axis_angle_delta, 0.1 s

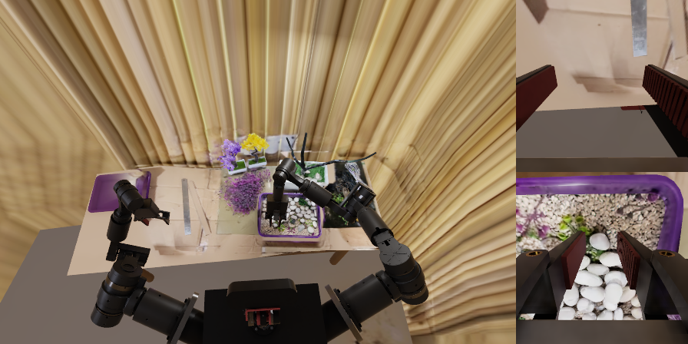R 386 -85 59, -16 3 -99, 10 99 2, 34. L 377 457 173, 1 -3 -100, -1 -100 3, 86. Camera -118 3 1385, 52 -1 -85, -5 -100 -2

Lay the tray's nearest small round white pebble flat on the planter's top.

right position: -0.2 0.0 -1.0; rotation: -0.80 0.59 0.06 0.2; gripper: 3.4
left position: 0.0 0.0 0.0; rotation: 0.26 -0.96 -0.01 0.1
